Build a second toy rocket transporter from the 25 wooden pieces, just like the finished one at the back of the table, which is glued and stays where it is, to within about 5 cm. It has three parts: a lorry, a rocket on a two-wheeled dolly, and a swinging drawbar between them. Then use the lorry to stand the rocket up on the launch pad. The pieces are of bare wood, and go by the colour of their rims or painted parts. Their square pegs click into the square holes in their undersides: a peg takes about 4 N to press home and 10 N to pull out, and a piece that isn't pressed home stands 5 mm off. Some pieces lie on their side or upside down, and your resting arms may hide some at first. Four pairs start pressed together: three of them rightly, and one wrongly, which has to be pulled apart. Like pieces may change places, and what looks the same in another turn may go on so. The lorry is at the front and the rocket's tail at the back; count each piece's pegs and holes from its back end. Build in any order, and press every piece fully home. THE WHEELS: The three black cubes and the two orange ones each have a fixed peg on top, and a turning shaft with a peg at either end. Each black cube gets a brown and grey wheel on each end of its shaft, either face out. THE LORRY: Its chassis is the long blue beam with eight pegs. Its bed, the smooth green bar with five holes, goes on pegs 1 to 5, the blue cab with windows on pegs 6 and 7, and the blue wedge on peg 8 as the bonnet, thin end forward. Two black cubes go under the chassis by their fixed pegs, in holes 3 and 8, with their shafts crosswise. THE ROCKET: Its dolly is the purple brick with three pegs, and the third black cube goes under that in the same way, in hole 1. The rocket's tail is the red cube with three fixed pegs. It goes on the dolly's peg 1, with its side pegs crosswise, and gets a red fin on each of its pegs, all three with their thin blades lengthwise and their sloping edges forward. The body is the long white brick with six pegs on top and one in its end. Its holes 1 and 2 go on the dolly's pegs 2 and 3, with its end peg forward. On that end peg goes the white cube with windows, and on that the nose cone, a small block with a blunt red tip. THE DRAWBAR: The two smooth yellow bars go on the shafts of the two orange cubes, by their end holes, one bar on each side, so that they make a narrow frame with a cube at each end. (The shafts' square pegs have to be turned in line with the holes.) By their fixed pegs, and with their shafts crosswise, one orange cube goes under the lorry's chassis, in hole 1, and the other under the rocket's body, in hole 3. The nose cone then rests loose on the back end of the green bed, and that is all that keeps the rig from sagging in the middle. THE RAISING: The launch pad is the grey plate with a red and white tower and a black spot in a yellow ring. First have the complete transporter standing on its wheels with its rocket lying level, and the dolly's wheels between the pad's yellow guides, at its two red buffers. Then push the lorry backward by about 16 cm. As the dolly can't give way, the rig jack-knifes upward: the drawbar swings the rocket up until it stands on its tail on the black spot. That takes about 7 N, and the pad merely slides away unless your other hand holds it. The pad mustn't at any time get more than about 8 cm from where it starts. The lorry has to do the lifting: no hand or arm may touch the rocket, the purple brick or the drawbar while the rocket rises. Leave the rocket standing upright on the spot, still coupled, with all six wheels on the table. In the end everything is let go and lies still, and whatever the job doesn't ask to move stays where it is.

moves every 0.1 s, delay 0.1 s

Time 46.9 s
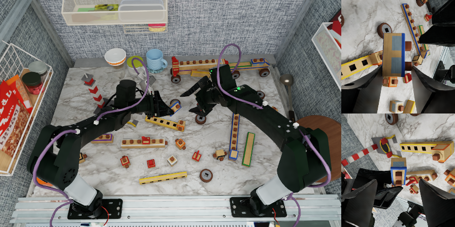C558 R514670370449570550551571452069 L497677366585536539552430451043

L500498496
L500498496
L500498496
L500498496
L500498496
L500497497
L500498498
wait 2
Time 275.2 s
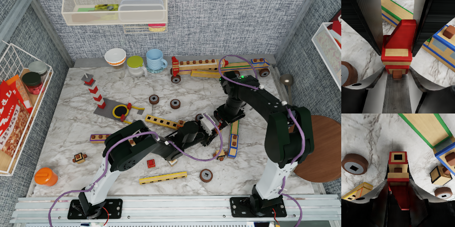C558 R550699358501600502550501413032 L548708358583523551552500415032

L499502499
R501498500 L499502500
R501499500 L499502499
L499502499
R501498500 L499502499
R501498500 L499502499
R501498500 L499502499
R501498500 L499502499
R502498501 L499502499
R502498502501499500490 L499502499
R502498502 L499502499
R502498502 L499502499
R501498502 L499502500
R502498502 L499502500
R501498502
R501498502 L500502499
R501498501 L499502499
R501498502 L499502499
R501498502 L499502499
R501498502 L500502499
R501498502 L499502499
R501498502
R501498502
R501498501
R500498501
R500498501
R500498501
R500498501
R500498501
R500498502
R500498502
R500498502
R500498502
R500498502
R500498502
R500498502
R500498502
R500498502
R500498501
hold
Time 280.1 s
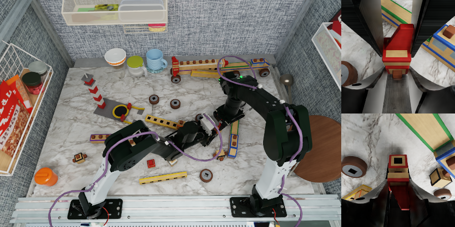C558 R550700359501600500551500414032 L548708358583523551552500415032

R506522496497501496490
R508526495497501495490
R509528494497501494490
R509526495497501494490
R509524495497501494490
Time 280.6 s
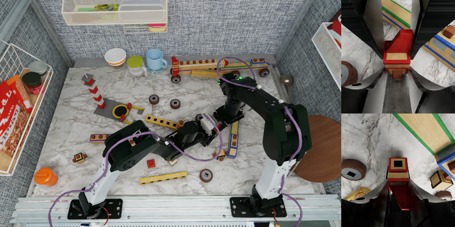C558 R550702359501600500551500414032 L547708358583523551552500415032

R509522494496501494490
R509522494496501494490
R506514496498501496490
R503507497499501498490
R501500499500501500490
R498492501502501501490
R498492501
R498493501
R498493501
R498493501
R498493501
R498493501
R498493501
R498493501
R498493501
R498493501
R499493502
R499494502
R499495501 L500502499
R498497501 L499504499
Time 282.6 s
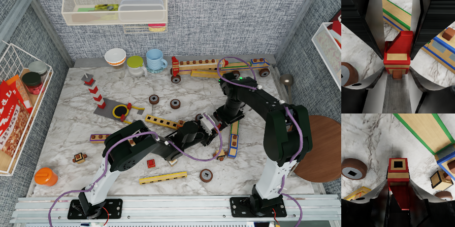C558 R550702359502600501551500414032 L548707358583522551552500415032

R498497501 L499504499
R498497501 L499504500
R499497501 L499504499
R499497501 L499504499
R499497501 L499504499
R498497501 L499504500
R498497501 L499504500
R498497501 L499504499
R498497501 L499504499
R498497501501500501519 L499504499
R499498501501500501519 L499504500
R499498501500500501518 L499505499
R499502500
R499509497496500500500
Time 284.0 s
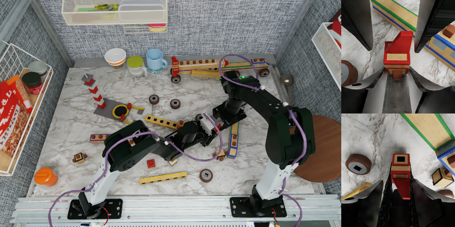C558 R550698360501600506550505414049 L547708358583523551552500415032

R500513494495500500500
R500514494495500500500
R500503493494499499500
R500492492494499499500
R500481493494499499500
R501476492494499499500
R501477490494499499500 L500485500
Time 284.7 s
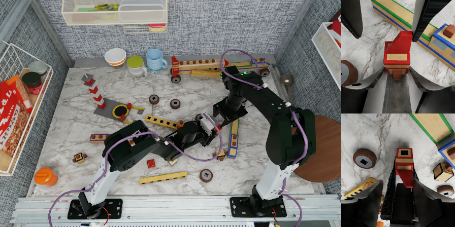C558 R549692361500600507550506414049 L547708358583523551553500415032

R501479490494500499500 L499470500499499499490
R502484488493500499500 L490462497494497500490
R502489487491500498500 L483455495489494500490
R502503488491499498500 L477450493486491497490
R502516490491499498500 L477446494485489494490
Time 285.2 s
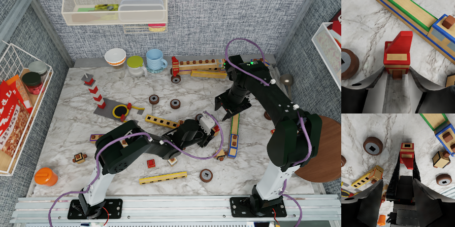C558 R549680362499600510550509414049 L542707354579536549554496416032

R501522491491499498500 L477444497485486491490
R501522491492499498500 L476446499484484491490
R502522491491499498500 L475450501484482491490
R502522490491499498500 L474453500483481491490
R501522490491499498500 L473457499483480490490
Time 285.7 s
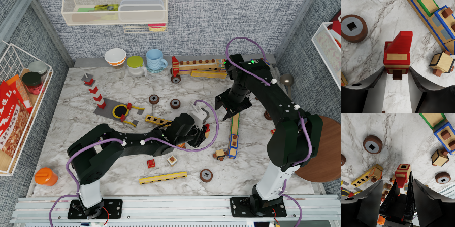C558 R549679361499600509550508414049 L530700349570553549566480428032

R501522490491499498500 L473460499483480490490
R502522490491499498500 L473463499484479490490
R501522490491499498500 L474464500484479490490
R501522490491499498500 L475466500485478490490
R501522490491499498500 L475468500485478490490
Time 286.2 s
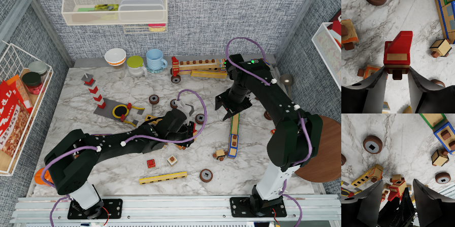C558 R549679361499600509550508414049 L516696344557567547580465452032

R502522490491499498500 L476469500486478490490
R502522490491499498500 L476471500486478491490
R501520492492499498500 L477472500486477491490
R501517494493499499500 L478474499487477490490
R501517494493499499500 L479474499487477490490
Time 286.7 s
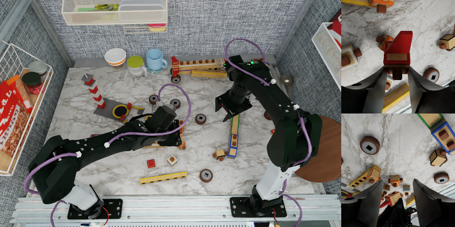C558 R550680360500600508550507413049 L503695339544579542590459483032

R500517494493499499500 L480474499488477489490
R500517494493499499500 L480475499487477490490
R501517494493499499500 L481477498487478490490
R501517494493499499500 L481479497487478490490
R501517494493499499500 L482480497488478490490
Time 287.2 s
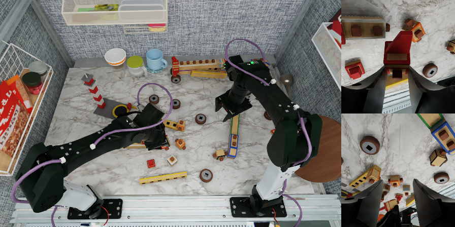C558 R550680360500600508550507413049 L490693335533588534590460517032

R500517494493499499500 L481481497488477491490
R500517494493499499500 L481483497489477491490
R500516495494499499500 L481485498489477492490
R500515496494499499500 L481487497489477492490
R500515496494499499500 L481488498489477492490
